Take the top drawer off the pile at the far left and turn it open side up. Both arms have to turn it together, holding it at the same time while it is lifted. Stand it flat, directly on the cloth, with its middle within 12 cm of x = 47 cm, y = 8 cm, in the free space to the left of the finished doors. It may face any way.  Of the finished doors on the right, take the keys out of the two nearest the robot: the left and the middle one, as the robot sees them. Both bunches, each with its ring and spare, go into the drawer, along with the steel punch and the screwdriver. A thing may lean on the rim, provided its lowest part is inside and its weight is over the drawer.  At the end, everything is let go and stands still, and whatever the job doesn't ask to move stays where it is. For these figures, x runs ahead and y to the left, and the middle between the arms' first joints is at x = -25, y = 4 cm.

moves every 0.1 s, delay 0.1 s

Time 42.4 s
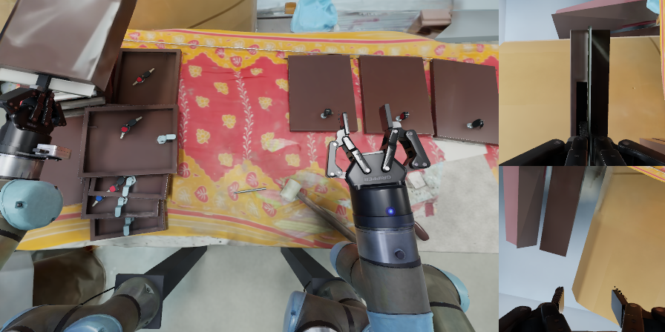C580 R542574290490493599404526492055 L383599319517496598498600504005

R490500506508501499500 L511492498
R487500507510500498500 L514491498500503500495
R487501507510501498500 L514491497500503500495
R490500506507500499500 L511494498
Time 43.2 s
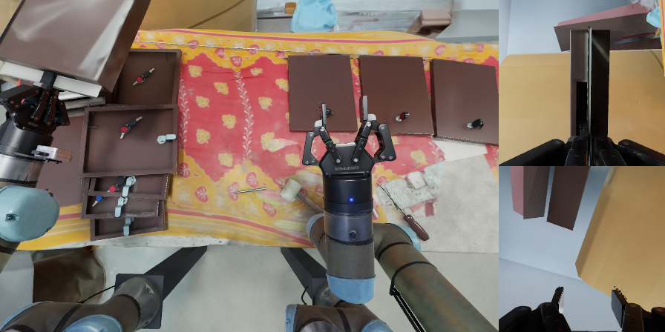C580 R534574294490473596405530499055 L392594317523496597499600504005

R490501506508501499500 L510494498
R490501506508501499500 L511493498500502500495
R490501505508501499500 L511493498500502500495
R486502507510501499500 L515492498500503500495
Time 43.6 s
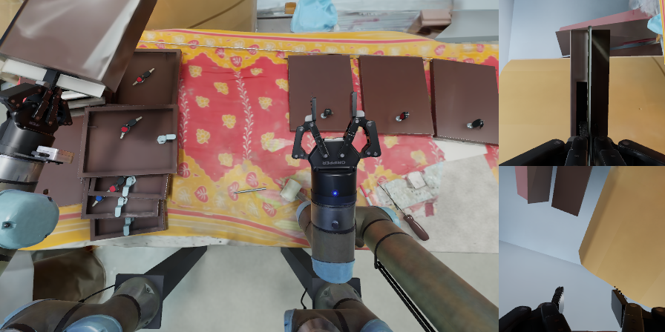C580 R530574296491462592405532504055 L396591317526496596499600504005

R487502507510501499500 L515492497500503500495
R490501506507501499500 L511494498
R491501506507501499500 L510493498500502500495
R490501506508501499500 L511493498500503500495
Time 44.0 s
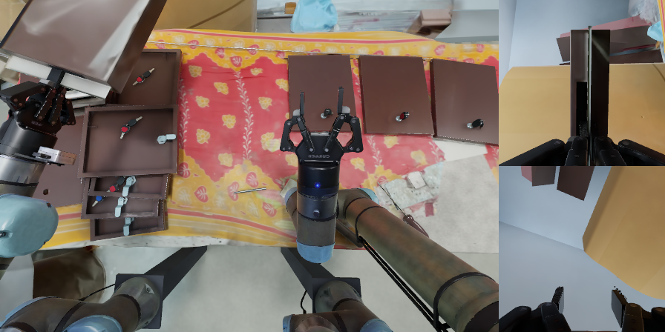C580 R526574299492452588406532509055 L401589316529496596499600504005

R487503507510502499500 L514491498500503500495
R486503507510502499500 L515492497500503500495
R490502505507501499500 L510494498
R491502505507501499500 L510495498500502500495
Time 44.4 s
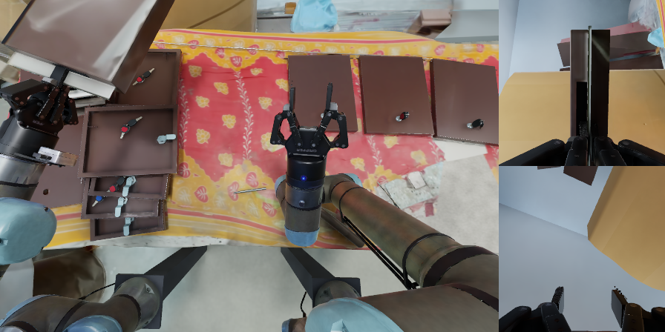C580 R522575301493442581406532515055 L405586315532496595500600504005

R490502505508502499500 L512494498500503500495
R486503508510502499500 L515492498500504499495
R486502507510502499500 L515492497500503499495
R491502505507501499500 L510495499
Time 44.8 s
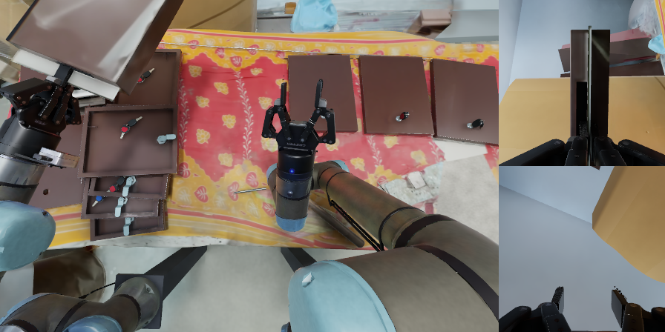C580 R518575303494434575407531520055 L410584314536496593500600504005

R491502505507502499500 L511494498500502500495
R490503506508502499500 L511494498500503500495
R486503507510503499500 L516492497500504500495
R486504507510502499500 L515493497
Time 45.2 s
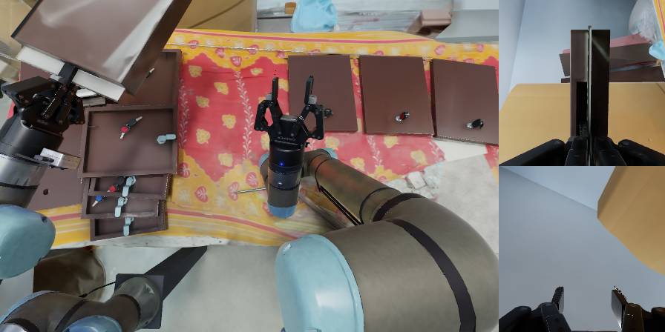C580 R514576305495427568408530525055 L414582313538496592501600504005

R490502505507501500500 L510495498
R491503505507501500500 L509495498500502500495
R489503505508502500500 L511495498500503500495
R486504507510503499500 L516493497500504500495
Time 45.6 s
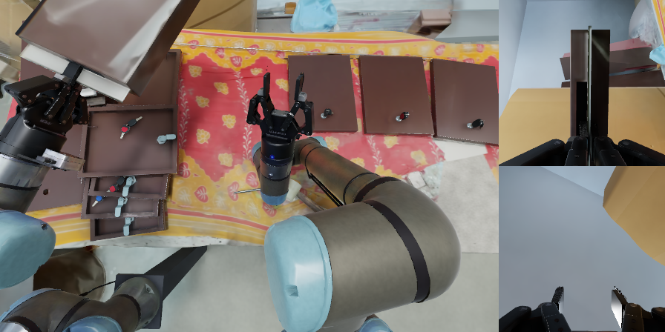C580 R511577307496420560409527530055 L418580312541496591501600504005

R486504507510503499500 L516493497500503500495
R491503505507502499500 L509495499
R491503505507502500500 L510495499500502500495
R489503505508502500500 L511495498500502500495
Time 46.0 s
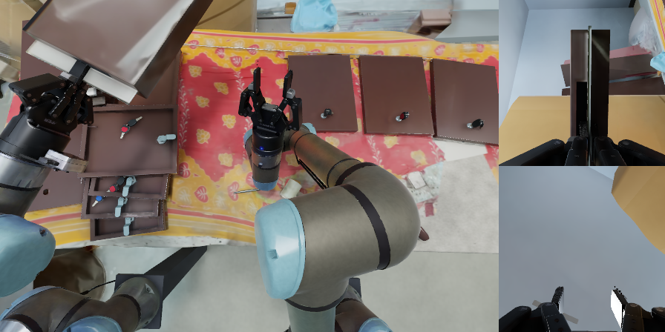C580 R506578310497414550410524536055 L423578311544496590501600504005

R486505507510503499500 L516494497500503500495
R486505507510503499500 L515493497500503500495
R486505507510503499500 L515493497500503500495
R485505507510503500500 L515493497500504500495
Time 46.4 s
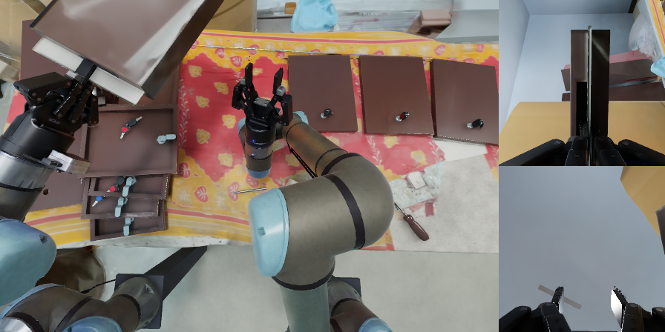C580 R502579312498408540412520542055 L428576310547496588501600504005

R485505507510503500500 L515494497500503500495
R486505507510503500500 L515494498500503500495
R491504504507502499500 L510497498
R492504504506502499500 L509496499500502500495
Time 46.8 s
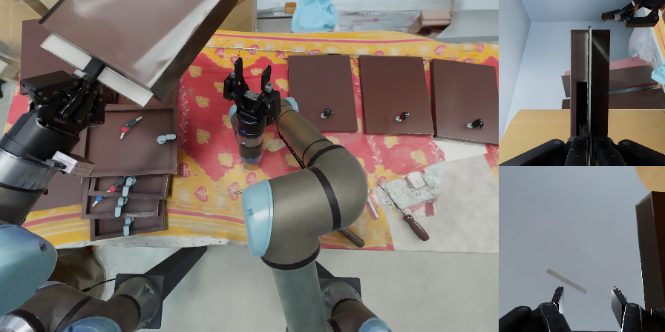C580 R497580314499404528413515548055 L433574309550496586502600504005

R491504504506502500500 L509497498500502500495
R490505505507502500500 L512496498500503499495
R490504504506502500500 L510497498
R491504504506502500500 L509496498500502500495
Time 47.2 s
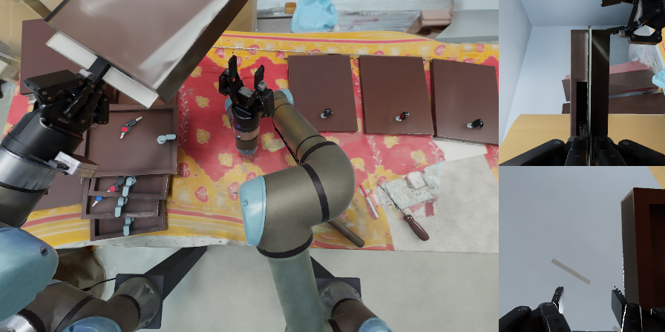C580 R494581316500402521415511551055 L436573308552496585502600504005

R492503505505502500500 L508496499
R493503504504501500500 L506497499
R494503503503501499500 L506498499500501500495
R494503502503501500500 L505498499
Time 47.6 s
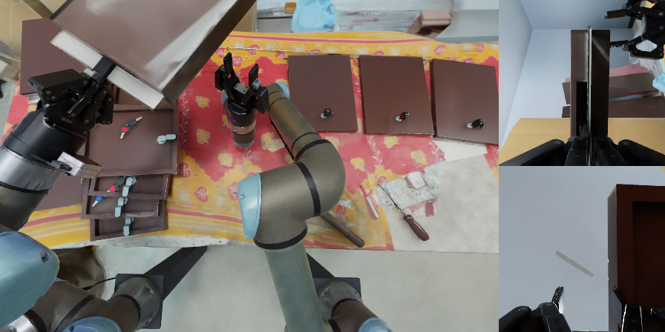C580 R492582317500401514416508553055 L439572308554496584502600504005

R495503503503501500500 L506498499500502500495
R495503503503501500500 L506498500
R496503503503501500500 L505498500
R496503502503501500500 L504499500
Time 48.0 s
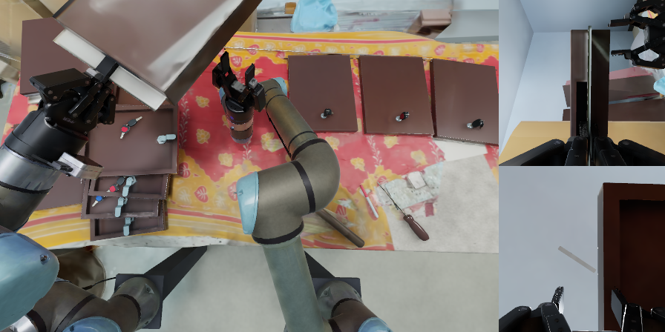C580 R490582318500400509416505555055 L441571307555495583502600504005

R496502502 L504499500499501500495
R496502502502501500500 L504498499
R496502502 L503499500
R497502501502501499500 L503500500
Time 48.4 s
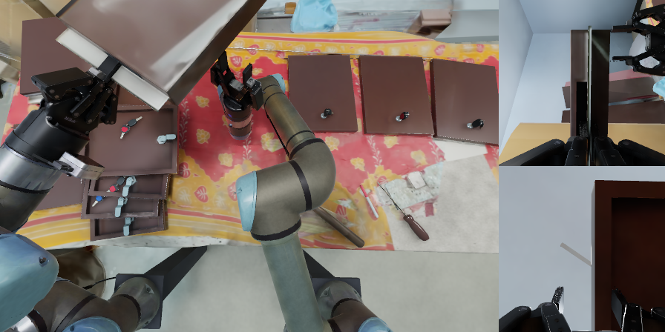C580 R489583319500400506417503556055 L442570307556496583502600503005

R496502501 L502499500
R497502501502501500500 L503499500500501500495
R498502502 L502499500
R497502502502501500500 L503499500
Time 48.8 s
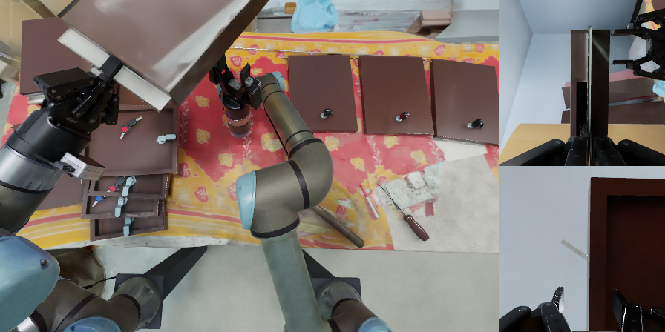C580 R488583319500400503418502557055 L443570307556496582502600503005

R497502502 L503499500
R497502502 L503499500
R498502502501500500500 L503499500500501500495
R497502502 L503498500
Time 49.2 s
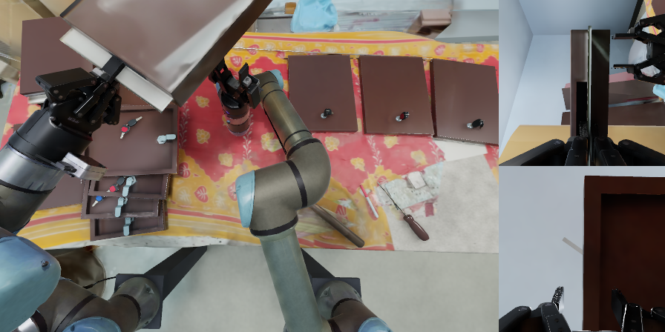C580 R487583319500400502418501557055 L444570306557496582502600503005

R497502501502500500500 L503499500
R498502501
R499502500
hold
